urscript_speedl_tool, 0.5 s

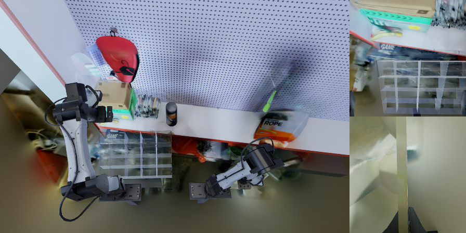R 413 1100 226, 32 95 1, -6 4 -100, 5. L -331 663 420, -3 87 49, 100 1 4, 98. Camera 1314, 0 85 53, 100 0 0

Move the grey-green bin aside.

speedl(in_tool([0.032, 0.040, -0.008, 0.00, -0.01, 0.00]), a=5) # right
rq_move(255) # right
speedl(in_tool([0.000, 0.000, 0.000, 0.00, 0.00, 0.00]), a=5) # left
rq_move(0) # left
